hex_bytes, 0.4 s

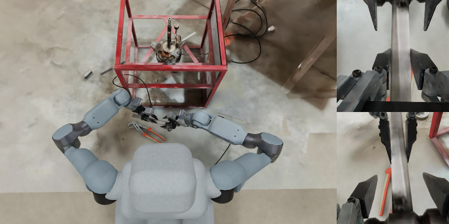R -25 1249 330, -73 68 11, 27 13 95, 61. L -63 1258 341, 66 70 -29, -27 -14 -95, 23. Camera 1514, 1 95 31, 100 -1 0

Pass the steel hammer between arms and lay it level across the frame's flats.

8058017FB8008008006798058007FF800800800FFF
